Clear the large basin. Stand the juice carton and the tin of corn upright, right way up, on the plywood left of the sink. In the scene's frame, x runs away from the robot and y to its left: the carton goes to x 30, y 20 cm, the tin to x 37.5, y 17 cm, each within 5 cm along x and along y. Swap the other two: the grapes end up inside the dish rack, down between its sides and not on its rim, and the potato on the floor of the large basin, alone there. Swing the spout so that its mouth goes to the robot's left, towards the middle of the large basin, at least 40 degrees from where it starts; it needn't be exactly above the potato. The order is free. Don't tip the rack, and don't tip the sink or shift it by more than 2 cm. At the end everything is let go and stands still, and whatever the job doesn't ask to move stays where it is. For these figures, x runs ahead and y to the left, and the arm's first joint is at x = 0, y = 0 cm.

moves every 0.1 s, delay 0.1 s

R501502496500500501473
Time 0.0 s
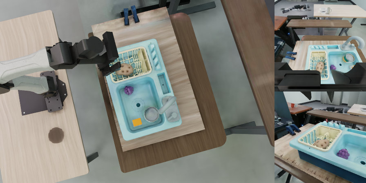C582 R482747315574565519526499403074

R502504492500500501473
R504508483499499503486
R506514474499499505507
R508520467498498507500
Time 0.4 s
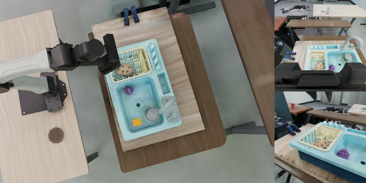C582 R483747312574565519525499403048

R508524465498497509500
R506524470498495509500
R505523470498495509500
R504522470498494509500
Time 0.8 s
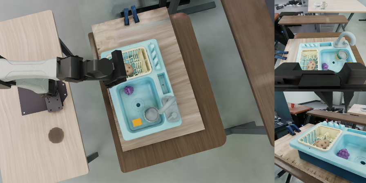C582 R486752299570569515522499403046

R505523467499494509500
R505524465499495510500
R504525465499495511500
R503525466499495511500
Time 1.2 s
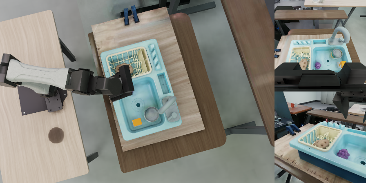C582 R490758286566574514523499403046

R503525466499494510500
R502525465499495510500
R503525465499495510500
R503525466500495511500
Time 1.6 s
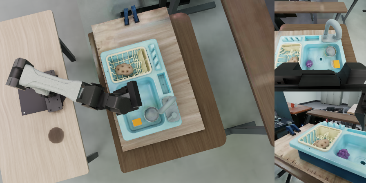C582 R494764273560579513524498403046

R502524469500495510500
R500522473500496510500
R497518482501496508500
R497515487501496507500
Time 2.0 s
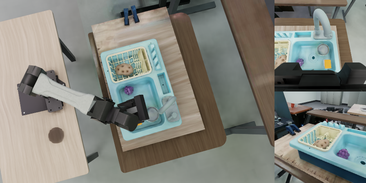C582 R497769262554583512525498403046

R496514489501497507500
R497513490502498507500
R496514491502498506500
R495514492502498506500
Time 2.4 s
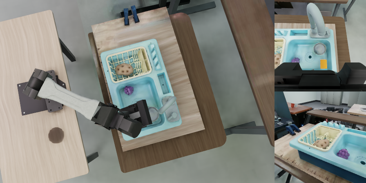C582 R498771257552585512527498404046

R494513495502498506500
R495512495502499506500
R496511495502499505500
R496512494502499505500
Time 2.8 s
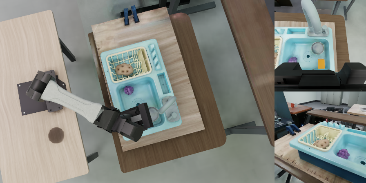C582 R498773255550586512528498404046

R495511496502499505500
R494510499503499505500
R494509501503499505500
R494509501503499504500
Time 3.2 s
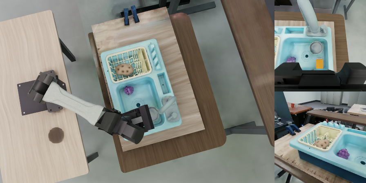C582 R499773253549586512528498404046

R494509501503499504500
R494509502503500504500
R495509502502500504500
R496506502501500503500
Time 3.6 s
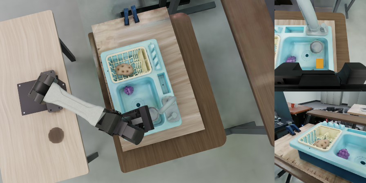C582 R498775253548587513528500404046

R498502502
hold
hold
hold
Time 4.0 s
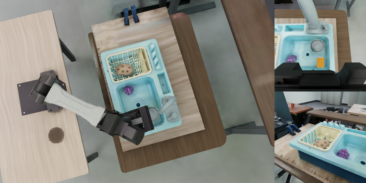C582 R497776254546588514528501404046

hold
R503506500
R505512500
R509520501
R511525501
R511526502
R511522502
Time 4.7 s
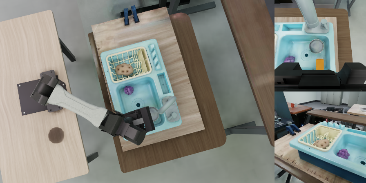C582 R498780253545588515528502404046

R510516502
R509512501
R508511501
R507513501
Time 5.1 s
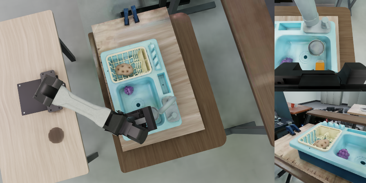C582 R500784254546588515529501404046

R507514501
R506515502
R505513502
R503509501
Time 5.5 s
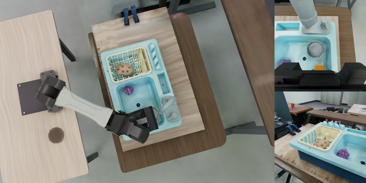C582 R502786254546588515529501404046

R502507501
R502506500
R502506501
R501506501
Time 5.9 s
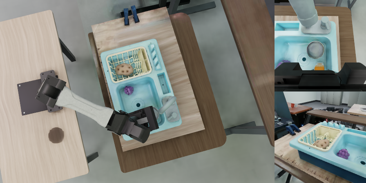C582 R502787254546588515529501404046

R501506501
R501504501
R501502500
hold
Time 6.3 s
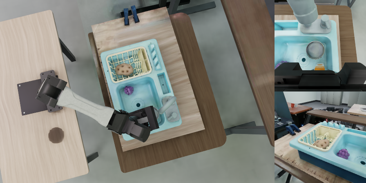C582 R503788255546588514528501404046

hold
hold
R499499500501499500460
R499499500501499500460
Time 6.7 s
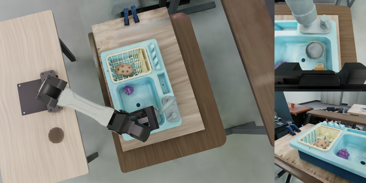C582 R503788254546588513527500404034

R499499500501499500466
R499500500500500500475
R499499500500500500475
R499500500500500500475
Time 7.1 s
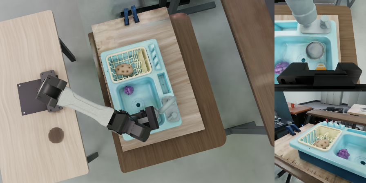C582 R503788255546588514527501404026

R499496500
R499492500
R499478500
R500464500
R502447499
R502439499
R497450501
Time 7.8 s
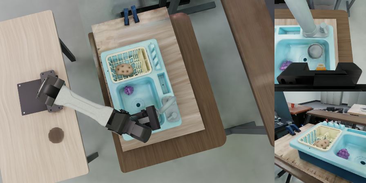C582 R504778254547587513527500404026

R492465503
R489486505503500505490
R489497505503500505490
R493500504502500504490
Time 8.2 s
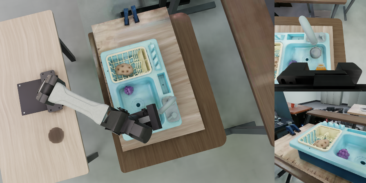C582 R504767254548587513527499404026

R496499502
R498498501
R499497500
R501496500
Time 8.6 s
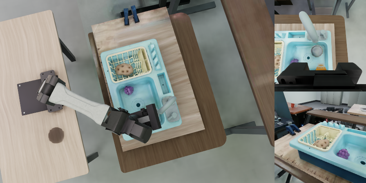C582 R503768255545588514527501404026

R501496500
R502497500
hold
hold
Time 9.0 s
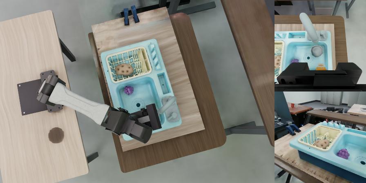C582 R503767255546588514527501404026

hold
R498500504
R497500509
R492500521
R487500532
R484495541
R485488541498501495490
R488486537497502494490
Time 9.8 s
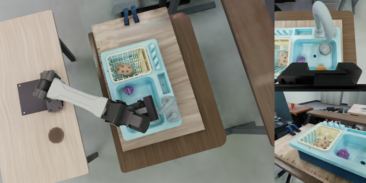C582 R498770265541590517530505405026

R489489535497503494490
R489493535497503495490
R487496537497503496490
R491495525497504496490
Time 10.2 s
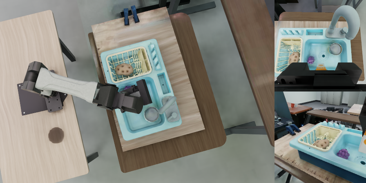C582 R492768280542589517531504405026

R491494525498504496490
R490494527498505496490
R485496534498504496490
R488496528498503496490
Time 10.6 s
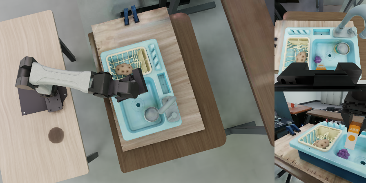C582 R488768290542589516531503405026

R489496527498504496490
R490496527498505496490
R486498533498505497490
R488498527499504497490
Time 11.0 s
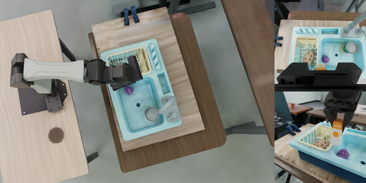C582 R485768300543589515531502405026

R488497527500504496490
R488497527499505496490
R485498533499505496490
R489497527499504496490
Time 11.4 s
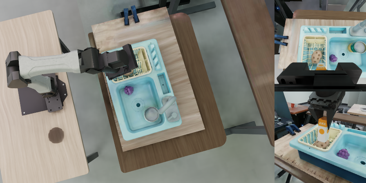C582 R480768310542589515531501405026

R489498526500505496490
R489498527500505496490
R486498532499505496490
R488498527500504496490
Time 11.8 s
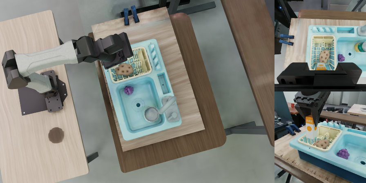C582 R476768321543589515532501405026

R488498526500505496490
R488498526500506497490
R486498532500506497490
R489498526500504497490
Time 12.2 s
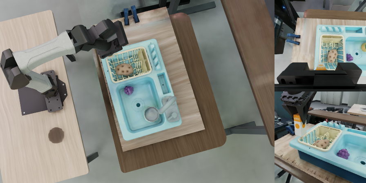C582 R471768332543589515532500405026

R490498526500505497490
R491498528500506498490
R489498534500506498490
R490498528500504498490
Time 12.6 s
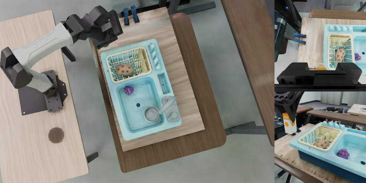C582 R466768343544589515532500405026

R490501526500505498490
R489504526499505498490
R491504526499505498490
R489512528499504498490
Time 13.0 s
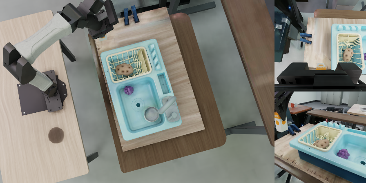C582 R462769353544589515531500405026

R491519525500504498490
R495530517500505497490
R499539512501504497490
R502533505501504497490
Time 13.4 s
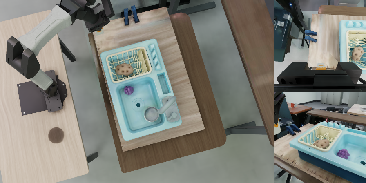C582 R458775361543589513531499405026

R505531504501503497490
R507525506503502495490
R506525505503502495490
R505522503502502496490
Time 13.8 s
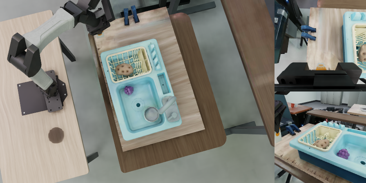C582 R457785361543589512529498404026

R505519504502501497490
R505516504502501496490
R504515503502501497490
R502514501501501497490
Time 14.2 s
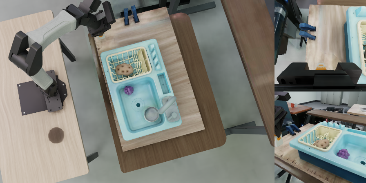C582 R458790361544589512529499404026

R502513501
R502510500
R502511500
R501512499
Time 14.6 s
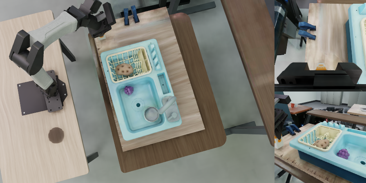C582 R458793362544589513529500404026

R501512499
R500509499
R501506499
R501504499
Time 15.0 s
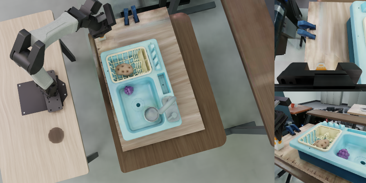C582 R458795362544589513529500404026

R500504499
R500505498
R500504498
R500502499
